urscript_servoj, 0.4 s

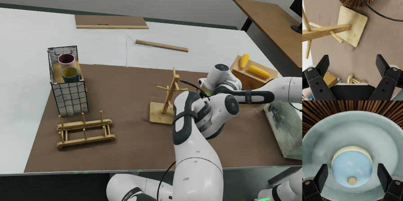R joints 2 24 33 -106 -15 125 -9, 520 -29 53, 0 0 -100, 78 -62 -1, 82. L joints -18 -45 -26 -153 11 132 32, 355 166 232, 54 13 -83, -81 -18 -55, 88. Camera -212 522 966, 64 -21 -74, -11 -98 18
servoj([0.0393, 0.4254, 0.5844, -1.8472, -0.2585, 2.1814, -0.1557]) # right
rq_move(17) # right
servoj([-0.3223, -0.7795, -0.4523, -2.6761, 0.1968, 2.3083, 0.5621]) # left
rq_move(0) # left

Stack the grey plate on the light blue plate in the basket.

servoj([0.0177, 0.3606, 0.6124, -1.8032, -0.2144, 2.0792, -0.1823]) # right
rq_move(1) # right
